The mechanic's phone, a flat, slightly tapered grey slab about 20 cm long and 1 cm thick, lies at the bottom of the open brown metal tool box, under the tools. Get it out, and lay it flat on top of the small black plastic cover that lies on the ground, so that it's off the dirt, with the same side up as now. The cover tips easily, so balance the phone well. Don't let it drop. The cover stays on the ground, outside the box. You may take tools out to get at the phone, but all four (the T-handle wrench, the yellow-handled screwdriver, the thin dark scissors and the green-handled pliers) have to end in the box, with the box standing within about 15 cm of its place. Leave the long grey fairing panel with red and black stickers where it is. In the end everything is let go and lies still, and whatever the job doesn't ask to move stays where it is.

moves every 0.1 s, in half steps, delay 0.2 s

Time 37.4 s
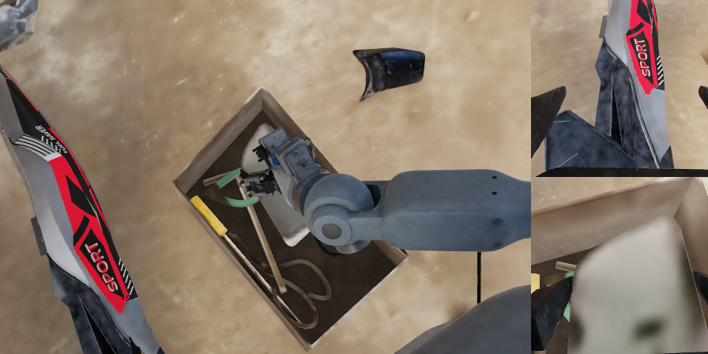C572 R499777352467578554583497555095e610690301 L438751267466557575591500542101e494677131

R566478570496510499490
R597502581495510497490
R600510584493510495490
R604512586495512494490
R599510583495512494490
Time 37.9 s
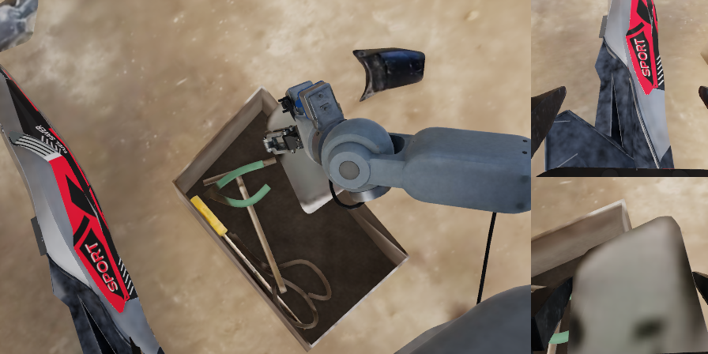C572 R513770366475583550589500545095e616683305 L438751267466557575591500542101e494677131

R580508567495508497490
R567506558497508498490
R544506538497506498490
R529502525
R514502512
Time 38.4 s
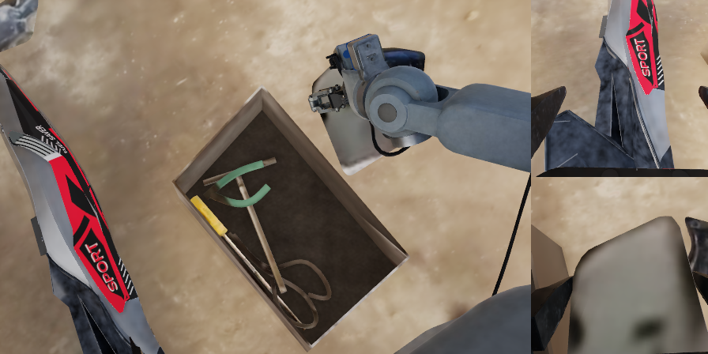C572 R531772381481586548592499539095e622675307 L438751267466557575591500542101e494677131

R508502506
R503502502
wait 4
R506504509
R509506516
R521516534
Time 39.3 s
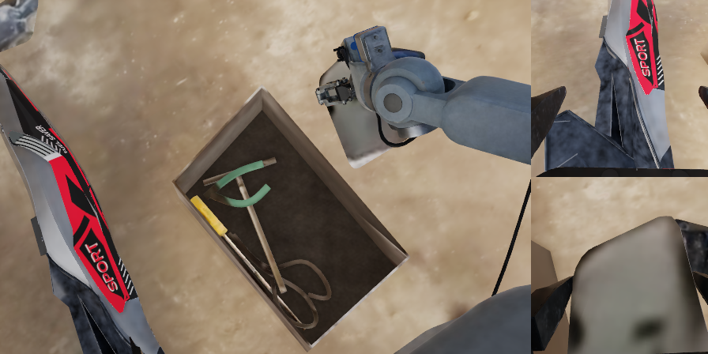C572 R535772384482586548593499537095e622674308 L438751267466557575591500542101e494677131

R526526550
R542538573498500499490e480492525
R546546585e474494531
R558548599498502499490
R557550597
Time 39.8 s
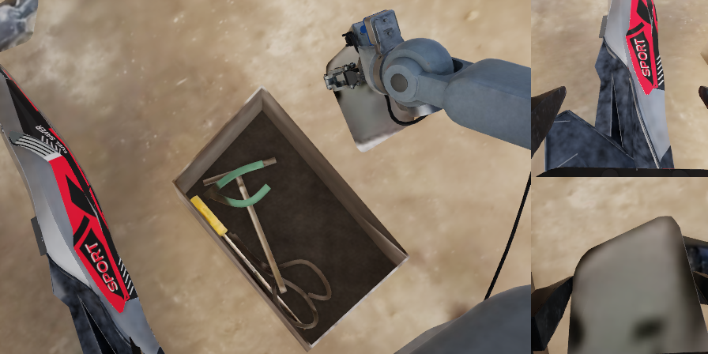C572 R540778395480586547592500539095e619674311 L438751267466557575591500542101e494677131

R557548593497502498490
R554544588
R543540571498504499490
R534536553
R520538528
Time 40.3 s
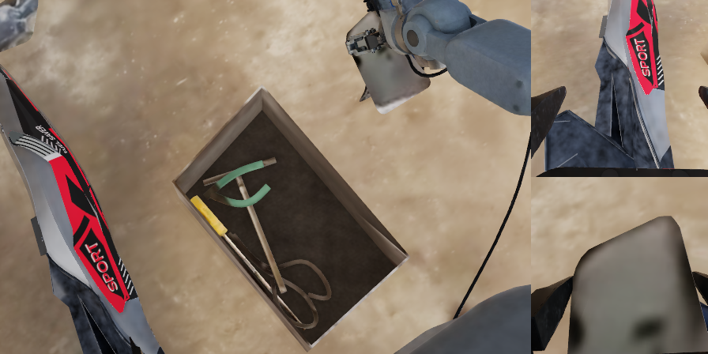C572 R551789417480587545592501539095e608676318 L438751267466557575591500542101e494677131

R514538515
R508534503
R504528501
R502516501
R502506501
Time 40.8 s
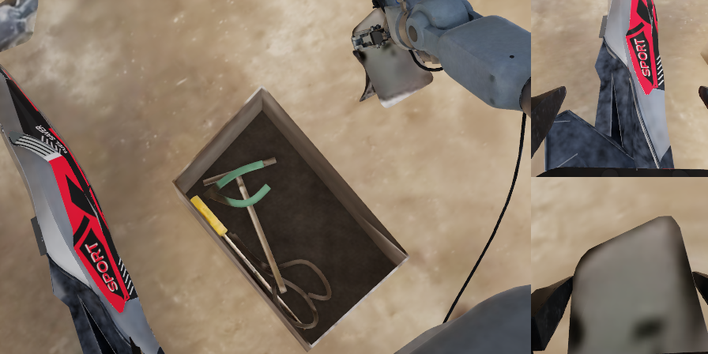C572 R554798423481587545593501538095e599679321 L438751267466557575591500542101e494677131

hold
hold
hold
R500504500
R500506500
R498508499
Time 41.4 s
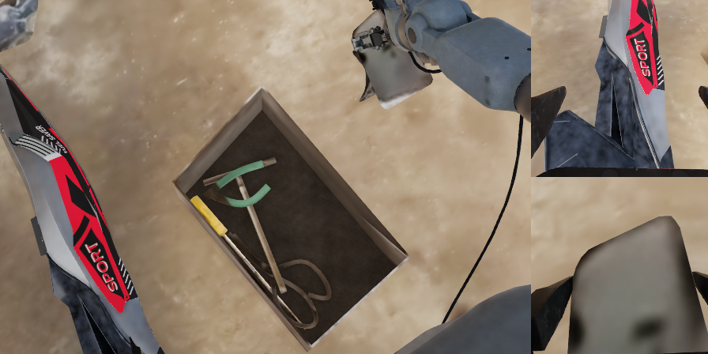C572 R555799423481587545593501538095e597679321 L438751267466557575591500542101e494677131

R496508499
R498508499
R498508499
R500508500
R498508499
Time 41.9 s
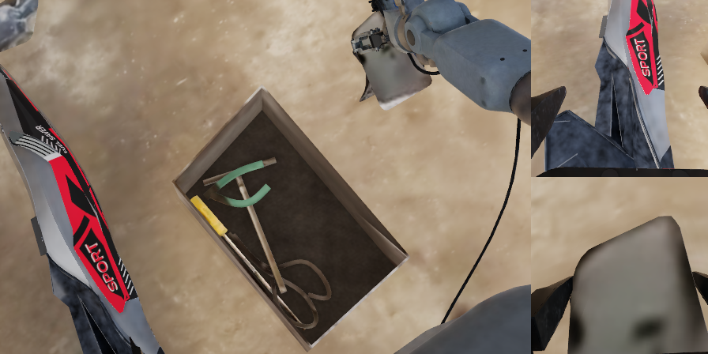C572 R555801423481587545593501538095e595680321 L438751267466557575591500542101e494677131

R498508499
R500500500
R500500500
hold
hold
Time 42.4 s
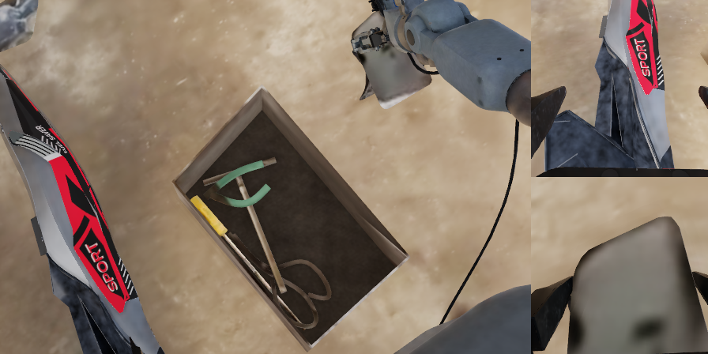C572 R555801424481587545593501538095e594680321 L438751267466557575591500542101e494677131

hold
hold
R498502499500500500514
R498500499500500500507
R500500500500500500506
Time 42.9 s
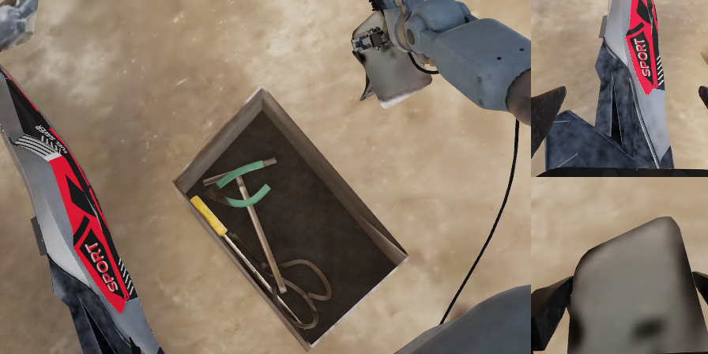C572 R555801424481587545593501538095e594680321 L438751267466557575591500542101e494677131

hold
hold
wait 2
R501494498
R501488498
R501480498
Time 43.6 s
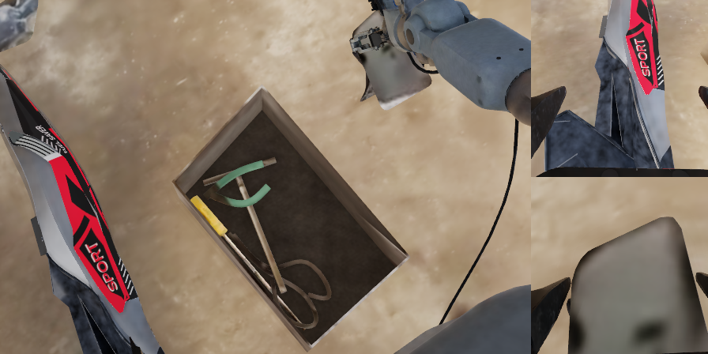C572 R554801424481587545593501538101e594680321 L438751267466557575591500542101e494677131

R501478498
R501472491
R503466485
R509450472502500501500
R509438462503500502500
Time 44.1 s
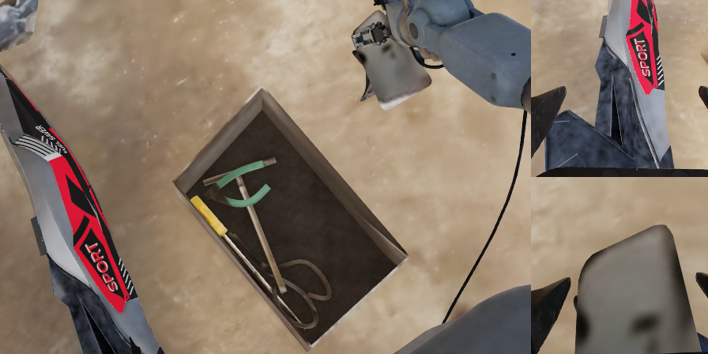C572 R555795423482587545593500538101e601677320 L438751267466557575591500542101e494677131

R511426452
R506422446502496504500
R505428455
R504442459e554446489
R500462471502500501500e534458497
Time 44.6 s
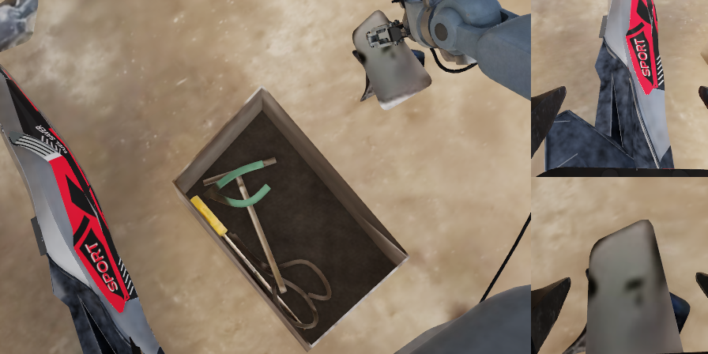C572 R560778414481586547593500537101e620669315 L438751267466557575591500542101e494677131

R502476482
R496490488
R499498494
hold
R502502497
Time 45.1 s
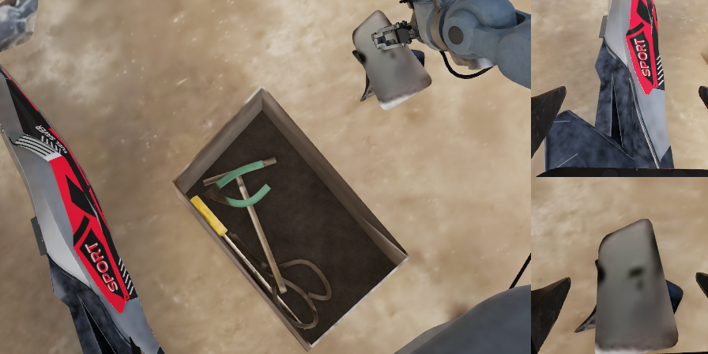C572 R560771410480585548593501538101e627661314 L438751267466557575591500542101e494677131

R504502498
hold
hold
hold
hold
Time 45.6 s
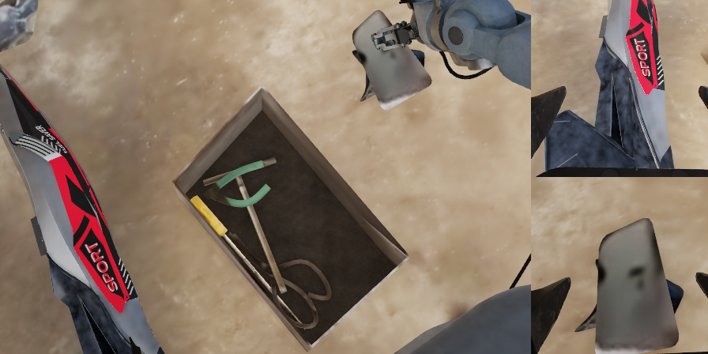C572 R560771410480585548593501538101e627661314 L438751267466557575591500542101e494677131

hold
hold
hold
hold
hold
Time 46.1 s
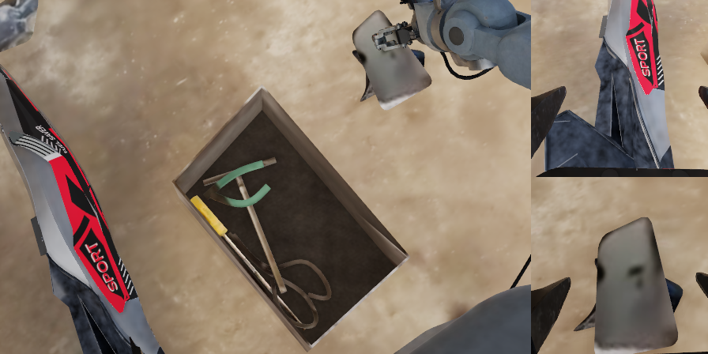C572 R560771409480585548593501537101e627661314 L438751267466557575591500542101e494677131

hold
hold
hold
hold
hold
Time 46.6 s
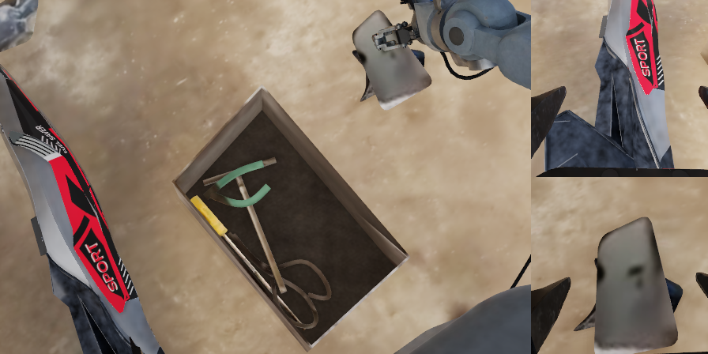C572 R560771409480585548593501537101e627661314 L438751267466557575591500542101e494677131

done
